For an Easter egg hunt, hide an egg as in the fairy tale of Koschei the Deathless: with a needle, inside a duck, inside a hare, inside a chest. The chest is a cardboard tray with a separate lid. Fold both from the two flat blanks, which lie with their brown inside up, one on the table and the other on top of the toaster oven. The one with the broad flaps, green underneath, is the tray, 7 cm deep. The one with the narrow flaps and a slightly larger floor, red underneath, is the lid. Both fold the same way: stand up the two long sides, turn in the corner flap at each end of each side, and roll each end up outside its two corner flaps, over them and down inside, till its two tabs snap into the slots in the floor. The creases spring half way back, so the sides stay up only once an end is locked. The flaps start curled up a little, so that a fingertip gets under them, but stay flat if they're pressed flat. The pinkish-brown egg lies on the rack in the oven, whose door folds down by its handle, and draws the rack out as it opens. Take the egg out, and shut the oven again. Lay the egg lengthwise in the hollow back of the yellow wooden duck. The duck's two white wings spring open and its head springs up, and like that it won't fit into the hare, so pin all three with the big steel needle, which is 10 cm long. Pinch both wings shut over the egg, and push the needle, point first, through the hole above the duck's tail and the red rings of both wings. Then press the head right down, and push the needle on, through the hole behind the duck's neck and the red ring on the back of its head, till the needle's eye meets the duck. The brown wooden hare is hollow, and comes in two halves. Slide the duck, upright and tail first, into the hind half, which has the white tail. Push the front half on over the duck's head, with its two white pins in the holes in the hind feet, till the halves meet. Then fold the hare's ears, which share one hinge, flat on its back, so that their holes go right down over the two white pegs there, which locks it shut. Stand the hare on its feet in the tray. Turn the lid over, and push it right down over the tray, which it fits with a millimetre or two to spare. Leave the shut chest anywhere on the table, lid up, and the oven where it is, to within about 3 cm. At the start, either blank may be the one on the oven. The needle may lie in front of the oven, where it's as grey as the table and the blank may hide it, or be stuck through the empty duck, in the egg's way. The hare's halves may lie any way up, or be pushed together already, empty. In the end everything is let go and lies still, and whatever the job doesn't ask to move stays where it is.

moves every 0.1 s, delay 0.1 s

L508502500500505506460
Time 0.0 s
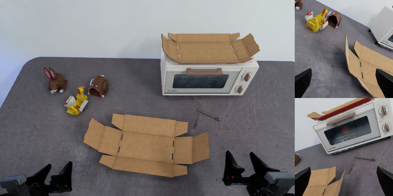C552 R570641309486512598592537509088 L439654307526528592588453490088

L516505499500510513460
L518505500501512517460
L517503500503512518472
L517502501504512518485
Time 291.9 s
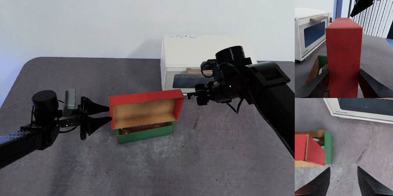C552 R548631350480586547597512519036 L476640342598510519520497402040

L500502499553505511490
L500503499553505511490
L500503499552505511490
L500503499552505511490
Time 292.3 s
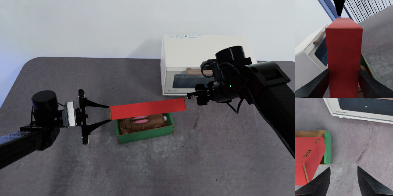C552 R548631350480586547597512519036 L476640342598510520509562422040

L500503499552505511490
L500503499552505510490
L500504499551505510490
L500512506531503506490
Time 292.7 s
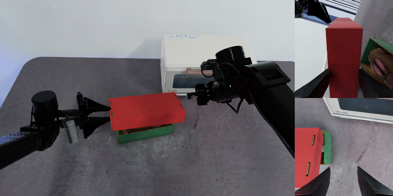C552 R548631350480586547597512519036 L476640342598509519495598480040

L500521513510500503490
L500517509
L499513509497499500490
L500514510496499499490
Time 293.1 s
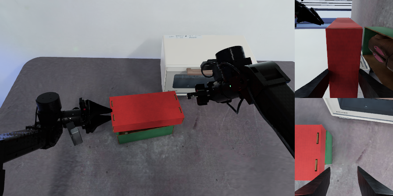C552 R548631350480586547597512519036 L475645346598510520490600498040

L500517510495499499490
L500510506495499500490
L500508505495499500490
L499509505495499500490
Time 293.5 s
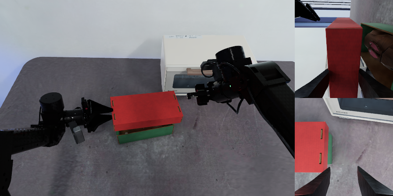C552 R548631350480586547597512519036 L475649349597510520491600497040

L499511505495499500490
L500510505496499500490
L500510504496499500490
L500509504496499499490
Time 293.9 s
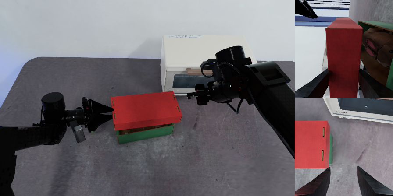C552 R548631350480586547597512519036 L475652351597510520491599495040

L500508504496499499490
L500506503496499500490
L500504501496499500490
L500504500496499500490
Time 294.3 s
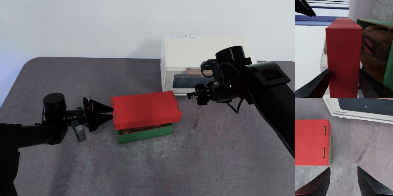C552 R548631350480586547597512519036 L475653352597510520491599495040

L500504500496499500490
L500504500496499500490
L500504500496499500490
L500503499497500500490
L500503499
